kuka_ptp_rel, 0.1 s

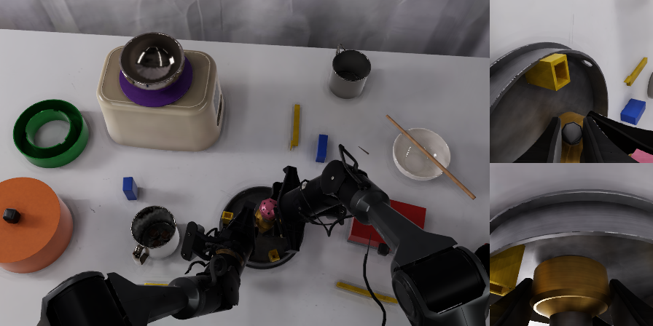R joints 18 121 -77 43 46 82, 347 -21 29, -1 51 -86, -100 -6 -2, 56. L joints -58 110 -46 -68 -32 -51, 328 24 46, 74 -19 -64, 60 -22 77, 15. Camera 5 6 981, 43 3 -90, 7 -100 0

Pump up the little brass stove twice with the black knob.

R: PTP_REL {A1 0.18, A2 -0.01, A3 0.04, A4 0.09, A5 -0.03, A6 0.09}
R: GRIP(15.6)
L: PTP_REL {A1 0.11, A2 -0.38, A3 0.55, A4 0.28, A5 0.03, A6 -0.27}
L: GRIP(0.0)
